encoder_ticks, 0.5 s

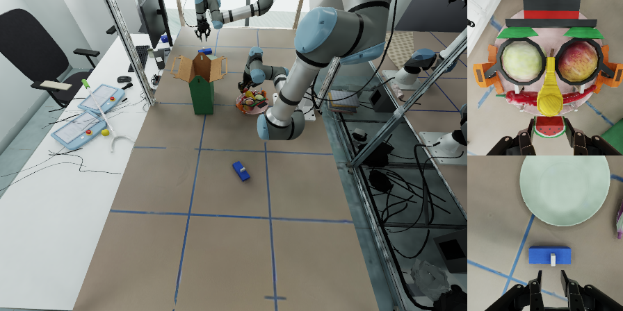R joints 77 -64 63 -75 130 -92, 690 -686 112, 2 -5 -100, 93 36 0, 37. L joints -17 -137 -93 -98 -94 150, 336 -64 87, 15 -19 -97, 77 64 0, 56. Camera 388 1115 996, 1 -56 -83, -100 -3 1
2919,1315,2766,1189,3526,996,37,1854,485,991,933,982,3752,56

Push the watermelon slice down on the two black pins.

2919,1315,2766,1189,3526,996,37,1857,489,996,923,986,3750,16
